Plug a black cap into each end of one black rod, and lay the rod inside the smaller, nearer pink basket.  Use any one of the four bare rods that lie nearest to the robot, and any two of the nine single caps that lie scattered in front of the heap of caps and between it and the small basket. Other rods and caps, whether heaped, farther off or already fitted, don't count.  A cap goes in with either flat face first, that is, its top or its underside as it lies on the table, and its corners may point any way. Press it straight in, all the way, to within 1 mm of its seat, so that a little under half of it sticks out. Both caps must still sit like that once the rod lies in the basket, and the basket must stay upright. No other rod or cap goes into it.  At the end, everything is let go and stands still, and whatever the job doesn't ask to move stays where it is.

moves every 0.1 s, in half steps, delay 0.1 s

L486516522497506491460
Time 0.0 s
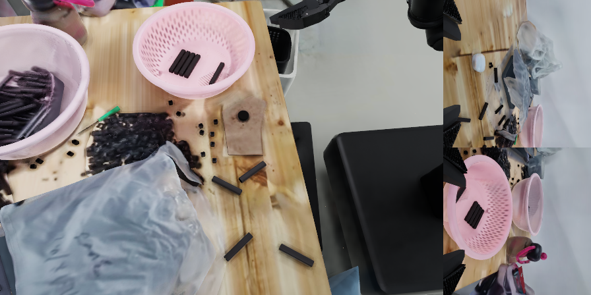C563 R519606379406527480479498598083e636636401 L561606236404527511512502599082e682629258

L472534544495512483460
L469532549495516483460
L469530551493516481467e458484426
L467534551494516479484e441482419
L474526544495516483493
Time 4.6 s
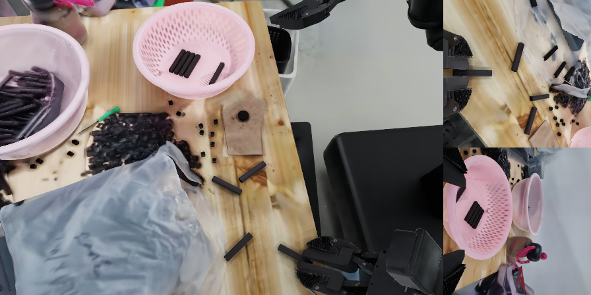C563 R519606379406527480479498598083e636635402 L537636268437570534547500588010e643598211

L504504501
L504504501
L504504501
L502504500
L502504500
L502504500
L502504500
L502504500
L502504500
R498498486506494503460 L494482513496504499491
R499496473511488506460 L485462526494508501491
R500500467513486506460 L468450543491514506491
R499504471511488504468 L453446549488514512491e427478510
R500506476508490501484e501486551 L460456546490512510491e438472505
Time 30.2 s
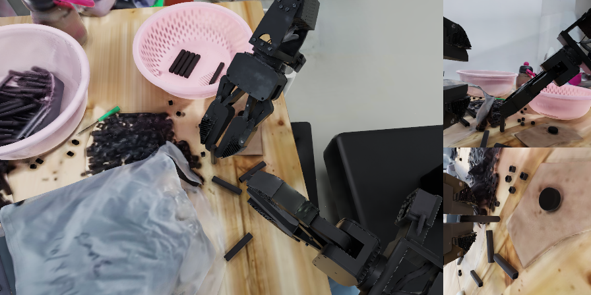C563 R500626312453569446576500434010e572574415 L513604288423507563509600501032e633575205

R507518507
R509520508
R509520508
R509520508
R503504505
R500488502
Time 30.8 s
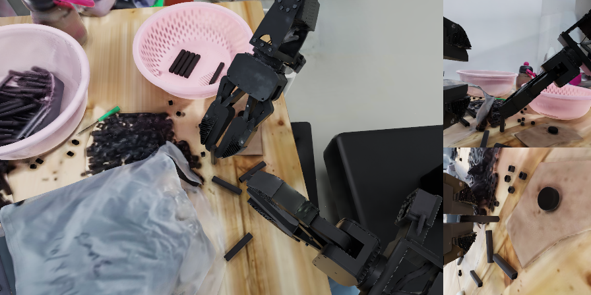C563 R501626312453569446576500435010e572574415 L513604288423507563509600501032e633575205

R498476502
R493466503
R491472505
R491486505
R495496505
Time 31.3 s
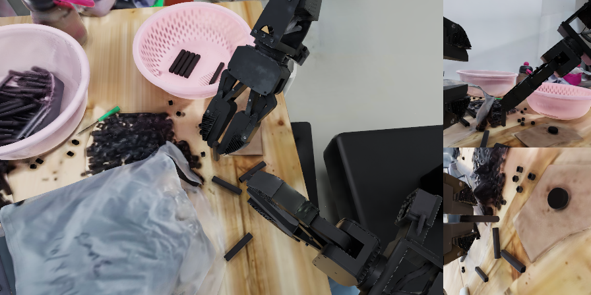C563 R501622312454571446576500435010e571571414 L513604288423507563509600501032e633575205

R495496503
R493496503
R493496503
R495496503
R495496503
R495496503
R495496503
R495496503
R495496503
R495498503
R497500504
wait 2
R496458513496504499491
R494418525492506499491
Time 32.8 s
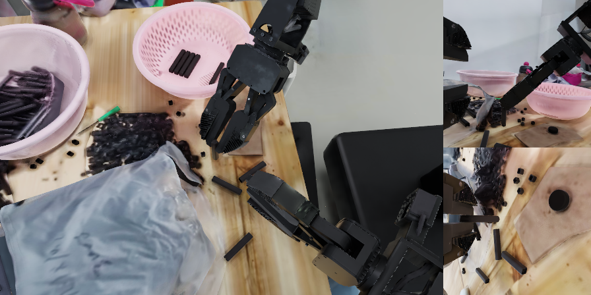C563 R501621312454571446576499434010e571571415 L513604288423507563509600501032e633575205

R485402540492508501491
R490416547492508499491
R488450559492508499491
R484472566492506499491
R493492554494504497491
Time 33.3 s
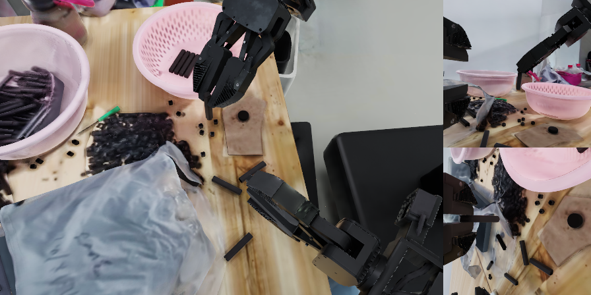C563 R498603324452568445571493430010e574565423 L513604288423507563509600501032e633575205

R495502552496504497491
R494508558494502497491
R488512569494504497491
R490512569494506497491
R491510565494504497491
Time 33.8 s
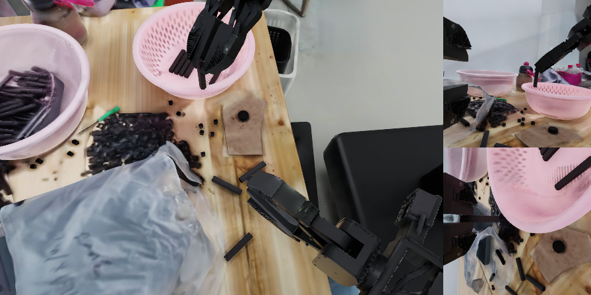C563 R494604342451566443567487427010e580565433 L513604288423507563509600501032e633575205

R491510561496504499491
R493506537
R497506530496502497491
R499506526
R491508537498504500491
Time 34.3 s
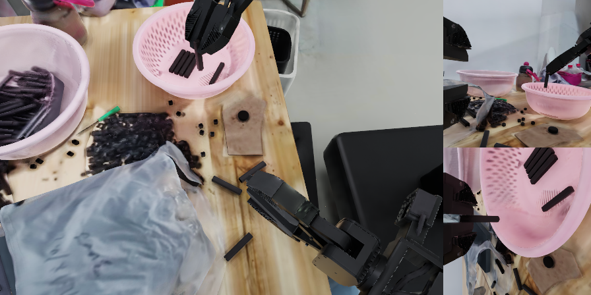C563 R493605353451565442565484426010e585566439 L513604288423507563509600501032e633575205

R493506527
R496504522498502500491
R497504516
R497504516498502498491
R497504516
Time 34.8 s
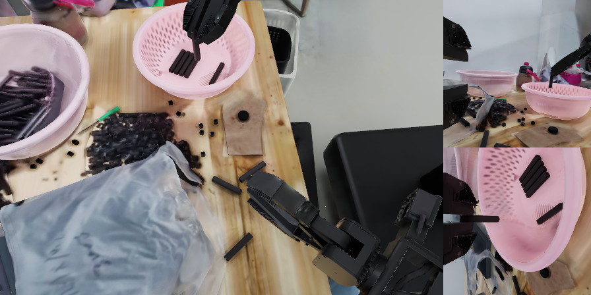C563 R492605358450564442564483425010e588566442 L513604288423507563509600501032e633575205

R497504518
R497504516498502500491
R498504510476528475491
R499504504475530471491
R492506509468546460491
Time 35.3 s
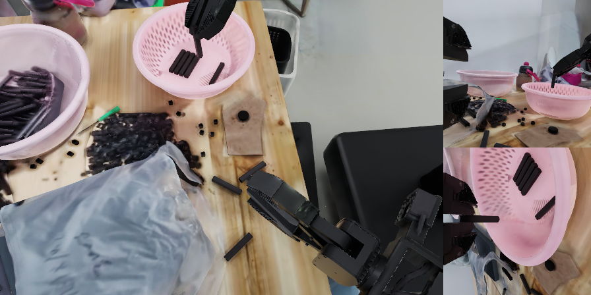C563 R491606361450564442551467420010e589568443 L513604288423507563509600501032e633575205

R498504500451564443491
R495510503443574433491
R496516511443576431491
R503514507445574433491
R509510497447570434491
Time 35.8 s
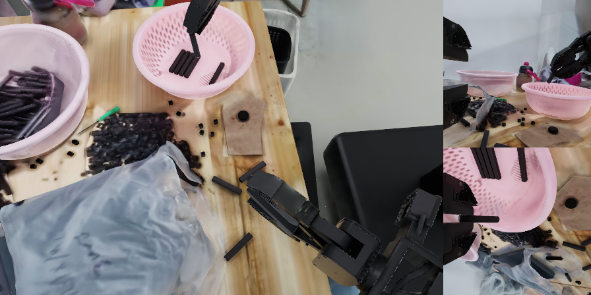C563 R490605362449564442470424442010e592575444 L513604288423507563509600501032e633575205

R509508494444570435491
R507504493444570435491
R507504493444570435491
R505500493444570437491
R505498493444570437491
